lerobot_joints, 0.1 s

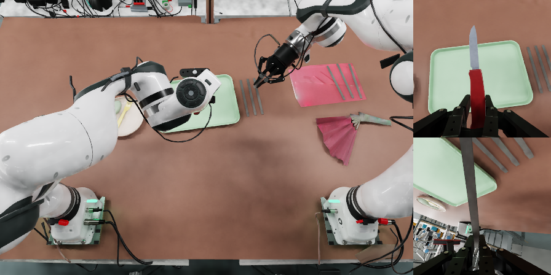R joints 10 27 6 -108 52 97 22, 445 -181 199, -54 68 -49, -63 -72 -30, 11. L joints -134 22 76 -130 5 148 -66, 360 56 217, 45 1 -89, 0 -100 0, 27. Camera -97 12 1028, 36 1 -93, 0 -100 -1
{"right_j1.pos": 9.6, "right_j2.pos": 27.3, "right_j3.pos": 5.9, "right_j4.pos": -107.8, "right_j5.pos": 52.3, "right_j6.pos": 97.4, "right_j7.pos": 21.5, "right_grip.pos": 13, "left_j1.pos": -134.3, "left_j2.pos": 21.7, "left_j3.pos": 75.9, "left_j4.pos": -129.8, "left_j5.pos": 4.7, "left_j6.pos": 148.2, "left_j7.pos": -66.3, "left_grip.pos": 30}

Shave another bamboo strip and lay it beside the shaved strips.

{"right_j1.pos": 12.2, "right_j2.pos": 26.5, "right_j3.pos": 4.1, "right_j4.pos": -107.3, "right_j5.pos": 39.6, "right_j6.pos": 99.1, "right_j7.pos": 16.9, "right_grip.pos": 0, "left_j1.pos": -134.3, "left_j2.pos": 21.7, "left_j3.pos": 75.9, "left_j4.pos": -129.8, "left_j5.pos": 4.7, "left_j6.pos": 148.2, "left_j7.pos": -66.3, "left_grip.pos": 0}
